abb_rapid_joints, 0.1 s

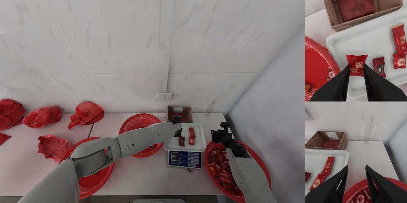R joints 17 -18 -6 102 -17 -31 2, 528 -367 182, 82 0 -57, 0 -100 0, 45. L joints 43 19 -80 -80 101 39 -55, 545 -87 130, 29 -12 -95, -36 -93 1, 33. Torso joints -113. Base. Camera 159 61 912, 66 0 -75, 0 -100 0
T_ROB_R: MoveAbsJ [16.7,-18.0,-6.1,102.3,-17.5,-31.4,2.4], vmax, fine, tool0;
T_ROB_R: g_MoveTo 45.4;
T_ROB_L: MoveAbsJ [43.3,18.7,-79.5,-79.9,100.6,38.8,-55.0], vmax, fine, tool0;
T_ROB_L: g_MoveTo 32.9;
Set_torso [-112.5];
Set_base [0.0,0.0,0.0];

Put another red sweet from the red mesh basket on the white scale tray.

T_ROB_R: g_MoveTo 45.5;
T_ROB_L: MoveAbsJ [45.8,12.9,-79.7,-72.0,108.3,40.0,-59.1], vmax, fine, tool0;
T_ROB_L: g_MoveTo 26.1;
